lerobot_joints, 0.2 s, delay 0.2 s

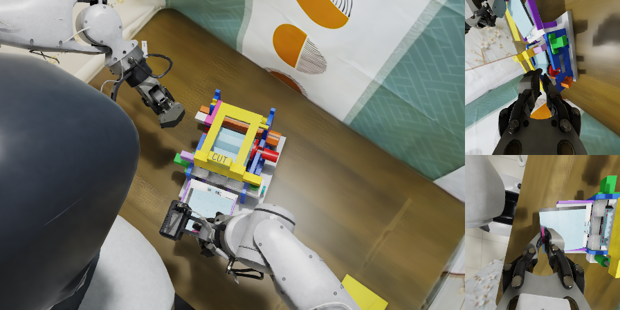R joints -28 -32 7 -129 -32 -31 53, 215 -55 146, -13 53 -84, 97 23 -1, 5. L joints -9 -38 28 -91 127 9 51, 380 127 192, -14 -74 -65, 15 63 -76, 0. Camera 113 -203 1105, 28 19 -94, 55 -83 0
{"right_j1.pos": -27.6, "right_j2.pos": -31.7, "right_j3.pos": 7.2, "right_j4.pos": -129.5, "right_j5.pos": -32.1, "right_j6.pos": -30.6, "right_j7.pos": 52.9, "right_grip.pos": 4, "left_j1.pos": -8.8, "left_j2.pos": -37.6, "left_j3.pos": 28.0, "left_j4.pos": -90.9, "left_j5.pos": 126.8, "left_j6.pos": 9.0, "left_j7.pos": 51.0, "left_grip.pos": 0}

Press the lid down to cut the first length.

{"right_j1.pos": -30.3, "right_j2.pos": -16.8, "right_j3.pos": 9.0, "right_j4.pos": -129.2, "right_j5.pos": -38.4, "right_j6.pos": -39.6, "right_j7.pos": 37.7, "right_grip.pos": 0, "left_j1.pos": -7.5, "left_j2.pos": -31.8, "left_j3.pos": 29.9, "left_j4.pos": -88.2, "left_j5.pos": 127.8, "left_j6.pos": 11.9, "left_j7.pos": 52.0, "left_grip.pos": 0}
